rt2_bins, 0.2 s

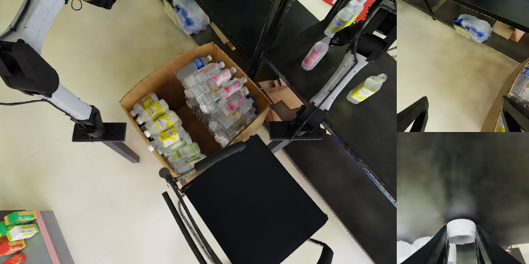R 433 -645 19, 31 25 -92, -49 87 7, 30. L 421 331 272, 71 -15 -69, -32 -94 -13, 79. Camera -291 2 829, 33 -1 -94, -1 -100 0

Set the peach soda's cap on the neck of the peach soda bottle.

0 125 136 140 127 127 134 187 133 112 123 135 121 113 81
